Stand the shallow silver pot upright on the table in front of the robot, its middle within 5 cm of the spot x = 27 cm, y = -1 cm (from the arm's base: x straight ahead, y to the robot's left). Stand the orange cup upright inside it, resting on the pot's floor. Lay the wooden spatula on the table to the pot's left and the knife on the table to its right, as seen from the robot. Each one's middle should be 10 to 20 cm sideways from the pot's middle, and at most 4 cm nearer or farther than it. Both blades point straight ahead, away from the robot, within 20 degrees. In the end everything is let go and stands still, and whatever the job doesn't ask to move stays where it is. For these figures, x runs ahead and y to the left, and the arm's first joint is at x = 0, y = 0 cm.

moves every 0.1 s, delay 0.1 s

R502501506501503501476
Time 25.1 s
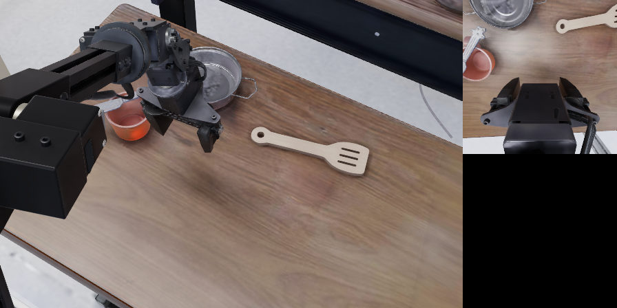C558 R496637348516599506413511548056

R503502514503507502476
R504503517504512504487
R504504517505516505500
R505504517505518506500
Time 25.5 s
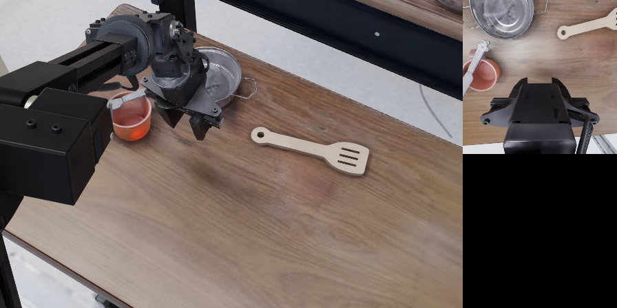C558 R496638351514599508417508556034

R506505517504518506500
R506505517504518506500
R506505516505519507500
R506505516504518507500
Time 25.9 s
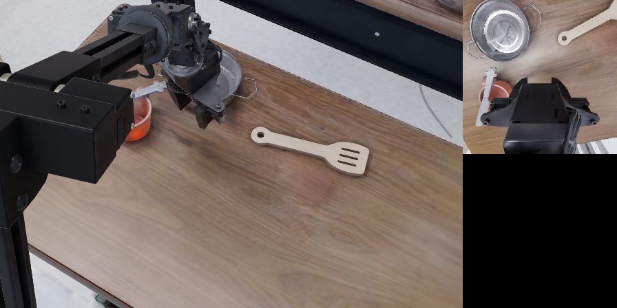C558 R498640356509599511434498575034

R507505516503518507500
R506505516503518507500
R505506515503518507500
R505504510502511504500
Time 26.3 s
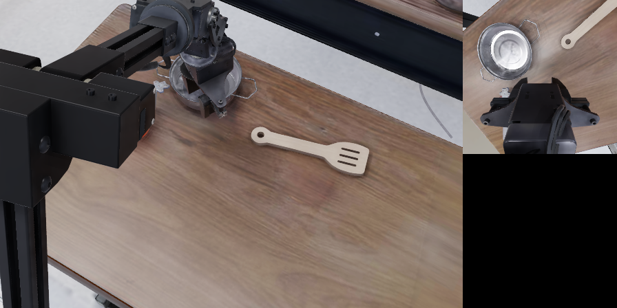C558 R500642361503599514455488588034

R504504509501510504500
R504504510501512505500
R504504510502511504500
R504502507502507503500
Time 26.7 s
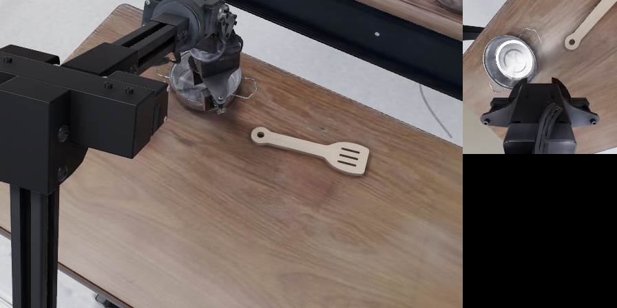C558 R501644364499599515468485594034

R503502506501505502500
R503504507501505502500
R503506507501505503500
R503506507501506503500
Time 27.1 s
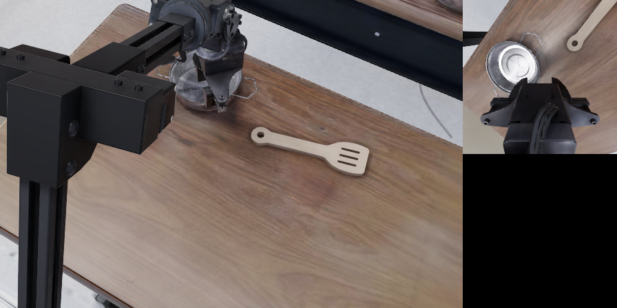C558 R501645365498599516474484595034

R503503505501505502500
R502501503
R501500502
R501500502
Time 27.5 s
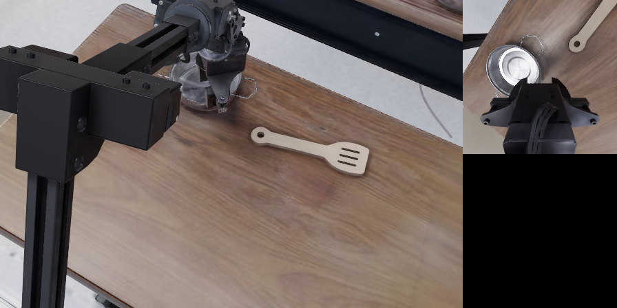C558 R502646366497599516477483596034

R502499502
R502499502
R501499502
hold
hold
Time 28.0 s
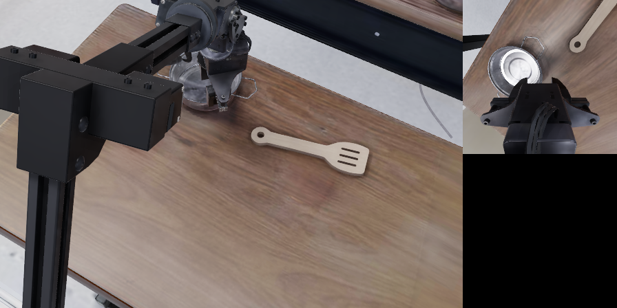C558 R502646366496598517479482596034

hold
R496509503500499499500
R494517506501498499500
R494520505500497499500
R496520504500497499500
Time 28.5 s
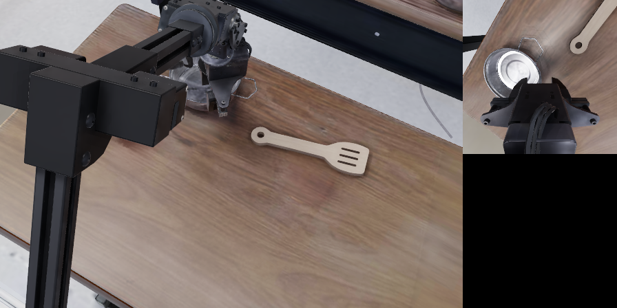C558 R502651367496599516480483597034

R496514504
R496511503
R496507503
R495506503
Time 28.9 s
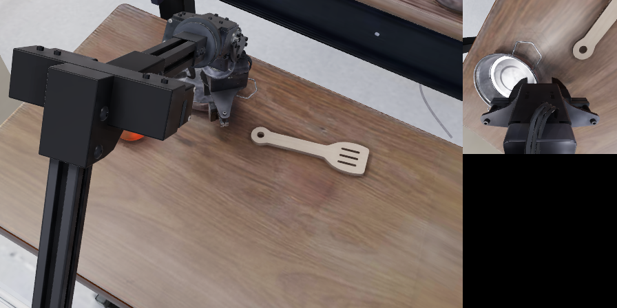C558 R502656367497599516480484597034

R495503503501498500467
R495501503501498500467
R496500502500498499482
R496500502500498499494
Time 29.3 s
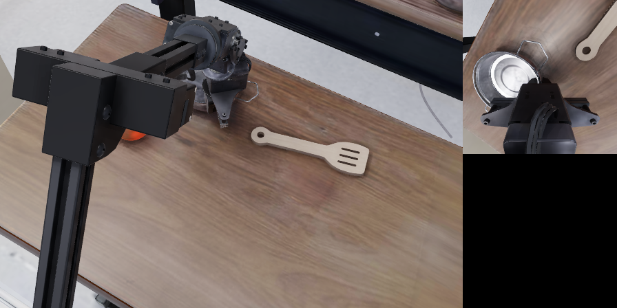C558 R502657368496599517480483596008

R496499502501497499494
R496500501500498500494
R497492501
R498485501
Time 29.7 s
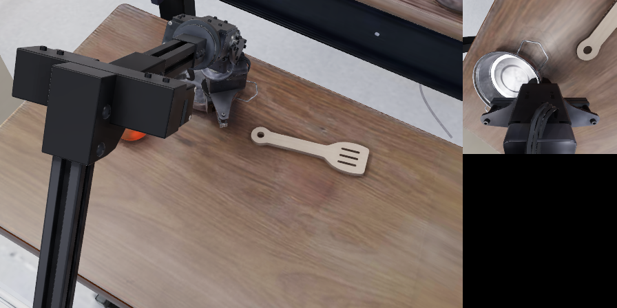C558 R502657368496599517480483596008

R499476502
R500471500
R500464503
R501462503
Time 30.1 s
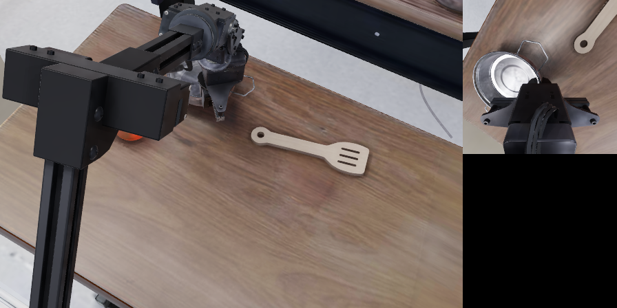C558 R501649368495599515479485596008

R500468502
R501473502
R501484501
R501492501
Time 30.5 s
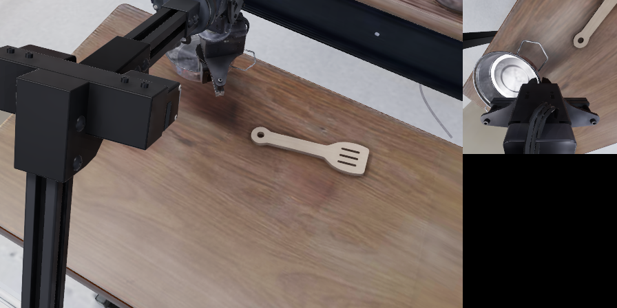C558 R501641368494599515479484596008

R501496500
R501497500
R501497500
R500497500
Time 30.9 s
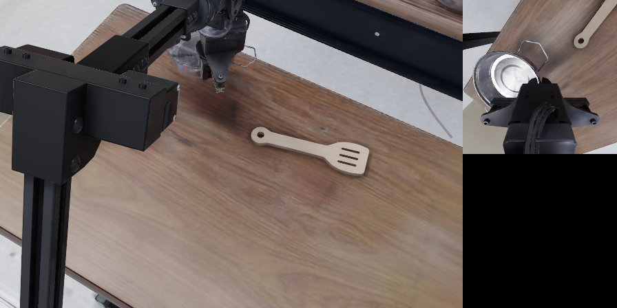C558 R501640369495599516479483596008

R500498500
hold
hold
hold
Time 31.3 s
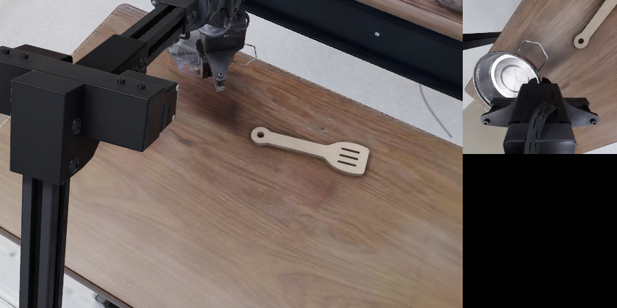C558 R501639369495599516479483596008

R503502491
R505504481
R508504471
R510505467
R511503470
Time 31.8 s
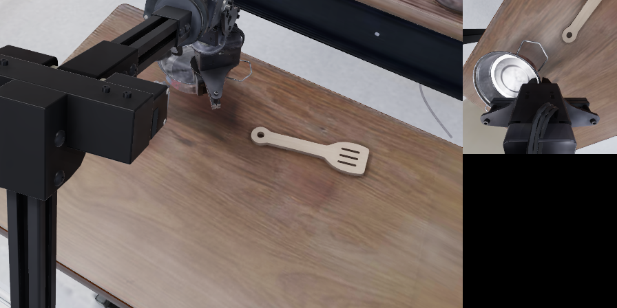C558 R500641359496599514475485596008

R512503469
R511504467
R510505466
R512505466500503500494
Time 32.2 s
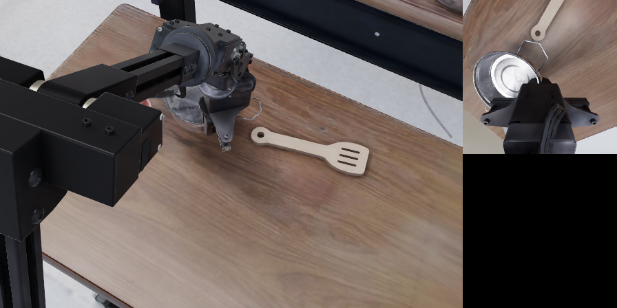C558 R504643346496599514475485596008

R512506464500503500494
R512505466501503501494
R512505465501504501494
R512506465501504501494
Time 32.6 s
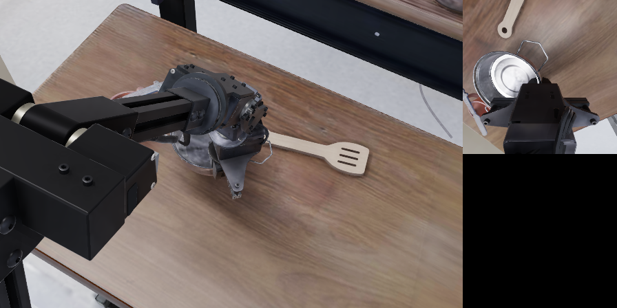C558 R507645333496599514475485596008

R511506465501503501494
R511506465500504500494
R511506464500504500494
R511506466501503501494
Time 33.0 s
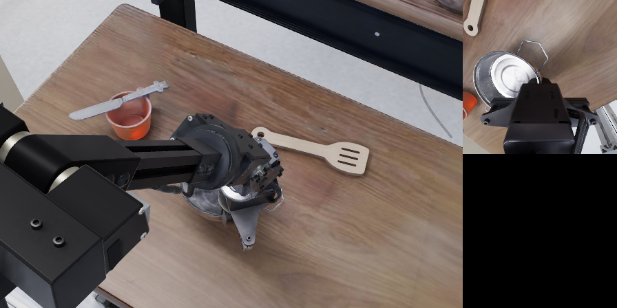C558 R509648319495599514475485596008

R510509472501504501494
R509512478501505500494
R506512482500504501494
R504510486499503501494
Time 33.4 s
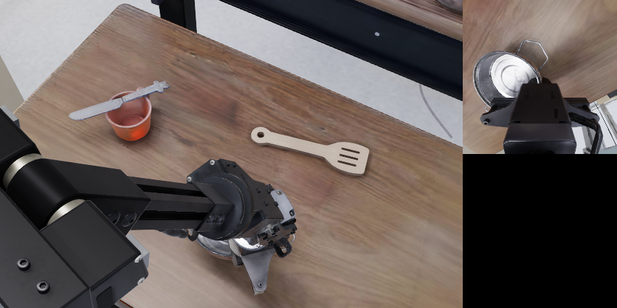C558 R512650310495599516476484596008

R503510491
R501510495
R500511495
R501510495
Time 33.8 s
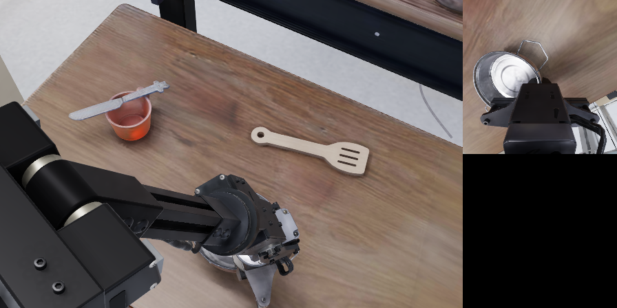C558 R513653309496599516476483596008

R501508496
R500508496
R501508497
R500509497
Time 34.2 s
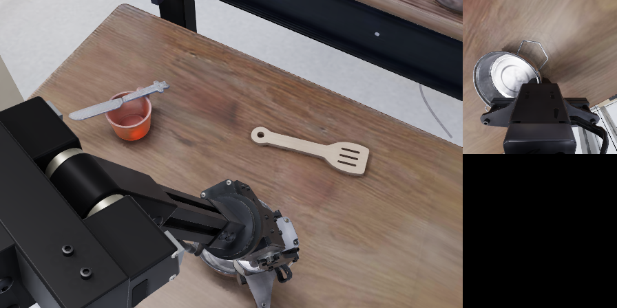C558 R513655309496599516476483596008

R500506497500502501524
R501503497500502501524
R501502497500502501517
R501502497
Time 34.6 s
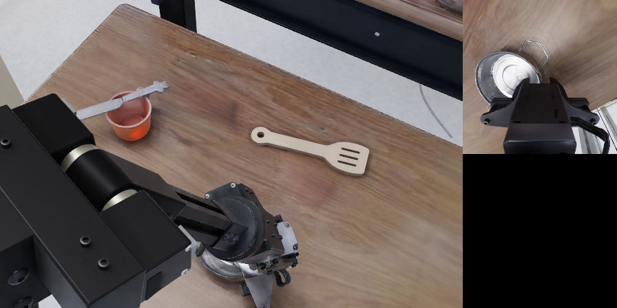C558 R513656309496599517476483596029

R501502498
R500502497
R500502498
R500502499
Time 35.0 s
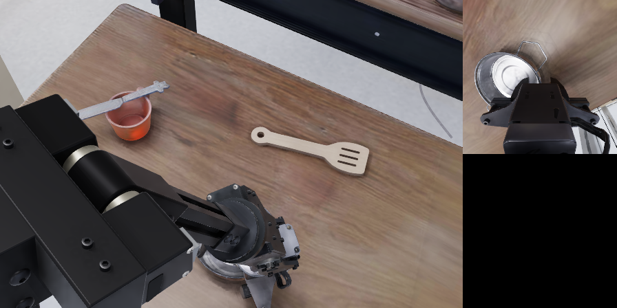C558 R513656308496598517477483596030

hold
hold
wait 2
R502490500
R505480500
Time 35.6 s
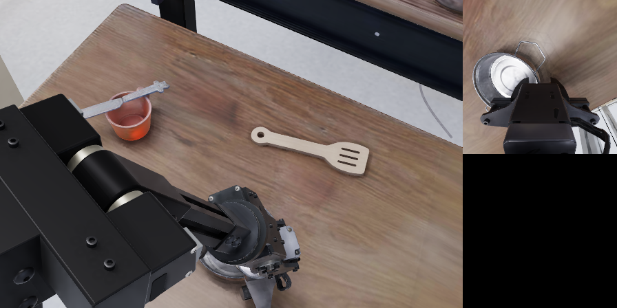C558 R513657308495598517478483596030

R506473500
R506469500500501498500
R510476514498505498519
R513485527497509499519
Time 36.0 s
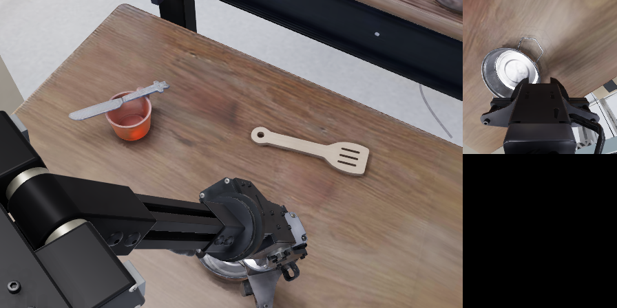C558 R515647307495599514486485598038

R512494535497508499510
R508501537496506499500
R504504532495504500500
R504504531495504501500
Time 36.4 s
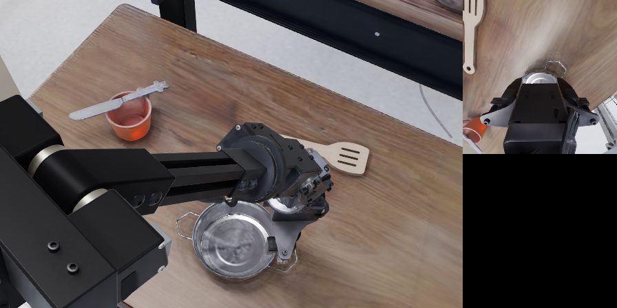C558 R520645318498599512499488599048

R507504535495505500500
R506504532496505499500
R504505532496505499500
R506504534495506499500
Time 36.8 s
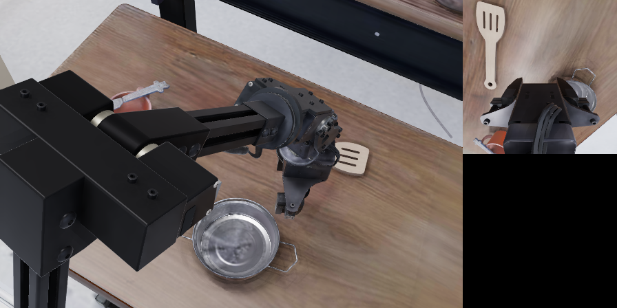C558 R524646330498600507511493599048

R505504532496505499500
R504505528496504499500
R504504525496505499500
R504503523497504499500
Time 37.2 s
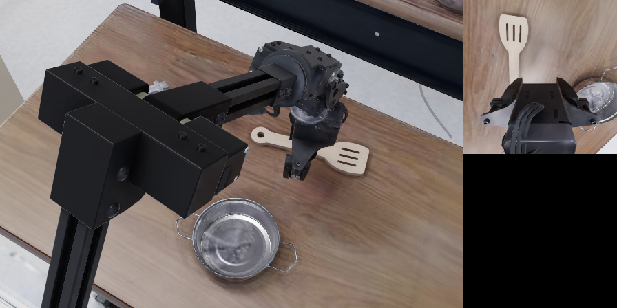C558 R527647341499600502522498597048

R502503519497502499500
R500502514498501499500
R500503510499501499500
R500504509498501499500
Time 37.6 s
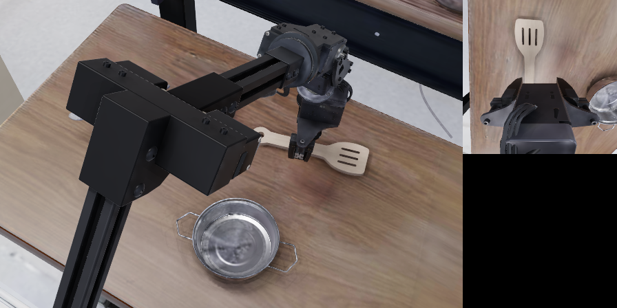C558 R528648347499600500527500596048

R500504508
R499503509498500499500
R499503508498501499500
R499503508
